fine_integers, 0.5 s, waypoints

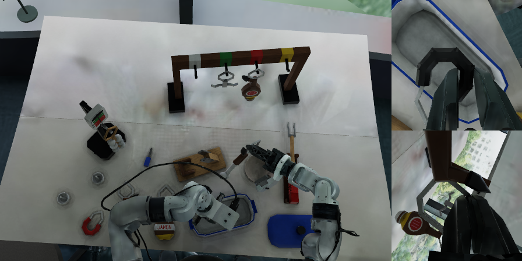R 401 -113 191, 54 79 -28, -16 43 89, 5. L 218 -32 92, -20 -37 -91, -87 50 -1, 14. Camera 73 27 1132, 37 1 -93, 6 -100 1
40125,-11336,19135,2322,21325,14109,476,21795,-3158,9193,13759,-23863,3115,1412

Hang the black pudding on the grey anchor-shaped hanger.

34436,-10430,15404,9172,23714,12237,0,21453,4238,18453,17167,-21736,3793,0
